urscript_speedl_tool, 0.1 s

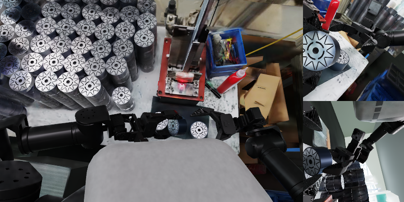R 149 713 91, -99 -8 -7, -8 16 98, 92. L 108 754 108, 89 45 7, -30 70 -64, 73. Camera 849, 0 96 27, 100 0 0

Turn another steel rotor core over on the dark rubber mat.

speedl(in_tool([-0.023, 0.004, 0.023, 0.00, 0.00, 0.00]), a=5) # right
rq_move(0) # right
speedl(in_tool([0.017, -0.007, -0.013, 0.33, 0.23, -0.01]), a=5) # left
rq_move(97) # left
